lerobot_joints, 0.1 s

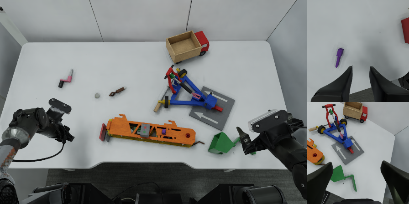R joints 9 35 -36 -1 50 -24, 196 -278 260, 71 11 -69, 41 -86 29, 90. L joints 11 78 -33 0 42 36, 212 340 90, 11 4 -99, -44 -90 -8, 31. Camera 2 -3 847, 40 2 -92, 1 -100 -2
{"right_j1.pos": 9.4, "right_j2.pos": 35.1, "right_j3.pos": -36.5, "right_j4.pos": -1.0, "right_j5.pos": 50.0, "right_j6.pos": -24.3, "right_grip.pos": 90, "left_j1.pos": 11.1, "left_j2.pos": 78.2, "left_j3.pos": -33.5, "left_j4.pos": 0.1, "left_j5.pos": 42.4, "left_j6.pos": 36.4, "left_grip.pos": 31}

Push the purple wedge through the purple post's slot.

{"right_j1.pos": 9.4, "right_j2.pos": 35.1, "right_j3.pos": -36.5, "right_j4.pos": -1.0, "right_j5.pos": 50.0, "right_j6.pos": -24.3, "right_grip.pos": 91, "left_j1.pos": 24.1, "left_j2.pos": 81.4, "left_j3.pos": -35.4, "left_j4.pos": -7.3, "left_j5.pos": 42.7, "left_j6.pos": 56.8, "left_grip.pos": 30}
